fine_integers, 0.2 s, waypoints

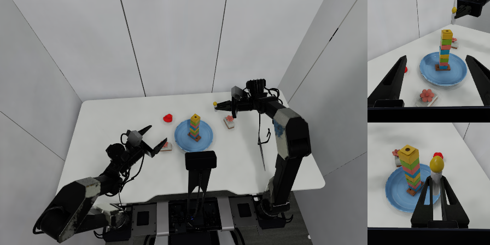R 388 -135 192, 20 93 -30, 98 -20 3, 13. L 261 133 202, 70 -72 -3, -72 -70 0, 90. Camera -151 44 878, 56 -3 -83, -7 -100 -1
38840,-13507,19203,-15934,-13265,-12032,1322,26068,13325,20186,17762,-7528,17331,8952

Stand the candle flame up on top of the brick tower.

38204,-12595,20654,-14843,-12993,-12057,0,26053,13466,20252,17774,-7489,17350,9033
